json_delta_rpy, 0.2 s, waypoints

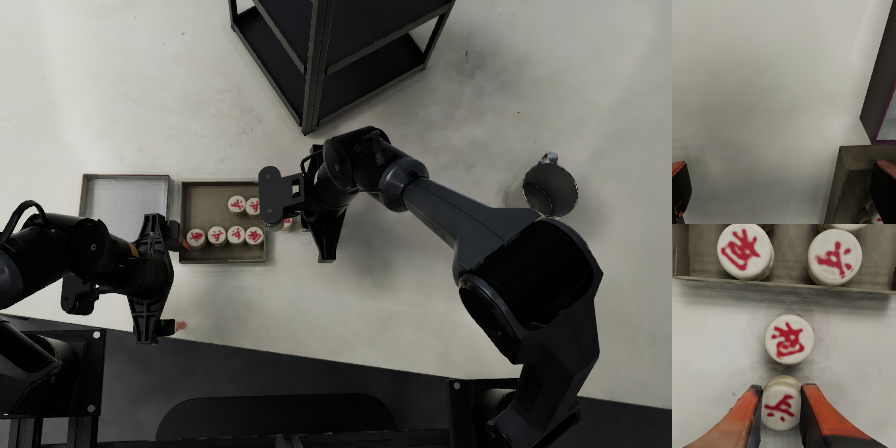R 249 -12 22, -6 19 -98, 98 18 -3, 24. L 127 157 29, 6 -31 -95, 99 13 2, 100. Camera -2 0 858, 28 -6 -96, 11 -99 9

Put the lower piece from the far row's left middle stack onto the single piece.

{"right": {"position": {"x": 1.2, "y": 0.8, "z": -0.1}, "rotation": {"roll": -0.3, "pitch": -0.2, "yaw": 0.0}, "grip": 0.35}, "left": {"position": {"x": -1.5, "y": 0.2, "z": -2.0}, "rotation": {"roll": 1.1, "pitch": 1.7, "yaw": 0.0}}}
